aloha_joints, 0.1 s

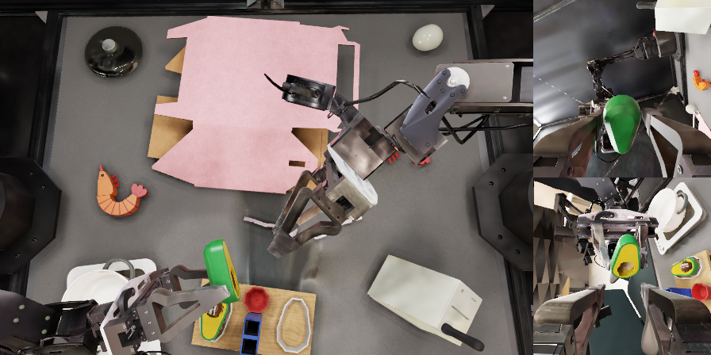R joints -9 -9 26 -108 -44 163, -69 -17 283, -57 72 -38, 45 -11 -88, 36. L joints -40 2 46 123 71 -35, -118 48 246, 23 -97 8, 35 0 -94, 43. Camera -107 -8 698, 24 1 -97, -1 -100 -1
[-0.703, 0.043, 0.810, 2.154, 1.247, -0.615, 0.83, -0.162, -0.156, 0.448, -1.884, -0.775, 2.844, 0.69]

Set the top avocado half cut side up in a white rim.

[-0.717, 0.109, 0.813, 2.219, 1.308, -0.648, 0.00, -0.125, -0.097, 0.413, -1.869, -0.757, 2.843, 0.69]
